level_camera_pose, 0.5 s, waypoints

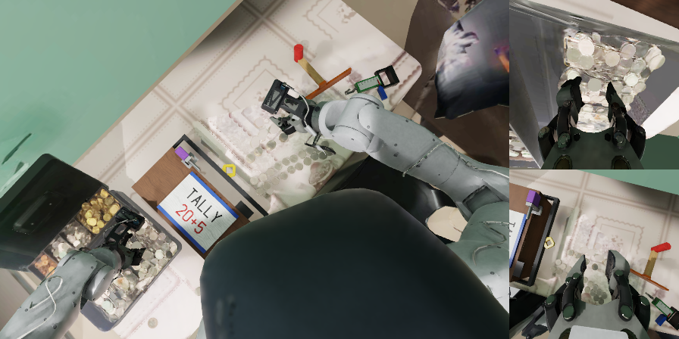R 56 863 283, -63 71 32, 45 0 89, 36. L -339 1022 -59, 9 98 19, 90 0 -45, 41. Camera 1054, 0 99 16, 100 0 0
R514716321437571532545500589036 L415755235509598519590500455041

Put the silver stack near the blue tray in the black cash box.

L416751235509598519590500456042
